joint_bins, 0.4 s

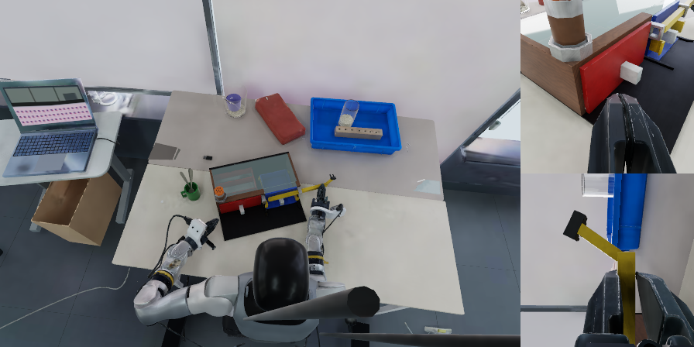R joints -22 5 -7 17 81 -10 -1, 414 -163 64, 98 -17 -6, -7 -4 -100, 12. L joints 26 75 -11 -11 -59 -26 -21, 248 203 90, 80 -55 -25, -57 -82 -1, 0. Camera -101 41 1093, 48 2 -88, 7 -100 1

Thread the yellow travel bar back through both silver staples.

129 126 139 127 133 117 126 22 128 128 128 128 128 128 128 0
